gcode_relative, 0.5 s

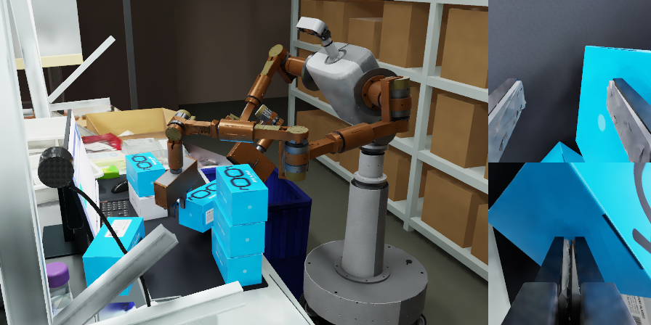R 472 177 616, 71 33 -62, 70 -24 68, 0. L 693 292 616, -6 -28 -96, -75 -62 23, 39. Camera 979 1677 1279, -32 -88 -34, -94 34 0

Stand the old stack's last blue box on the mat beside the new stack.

T1 G91 G1 X-2.0 Y15.9 Z-24.2 A-0.2 B0.0 C-1.1 S0.4
T2 G91 G1 X3.4 Y4.2 Z-24.1 A-0.5 B0.3 C-3.5 S40.1
